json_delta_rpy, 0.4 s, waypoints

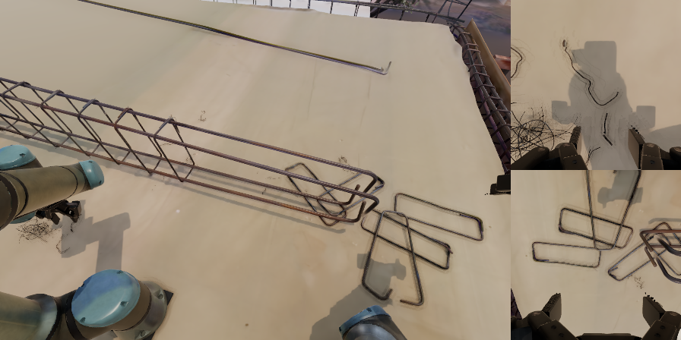R 378 -405 418, 48 2 -88, -3 100 1, 87. L 158 737 47, -10 12 -99, 43 -89 -15, 53. Camera 1 -1 800, 59 19 -79, 30 -95 0

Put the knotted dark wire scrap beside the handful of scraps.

{"left": {"position": {"x": 4.2, "y": 4.4, "z": 55.4}, "rotation": {"roll": 0.1, "pitch": 0.0, "yaw": -0.1}, "grip": 0.60}}
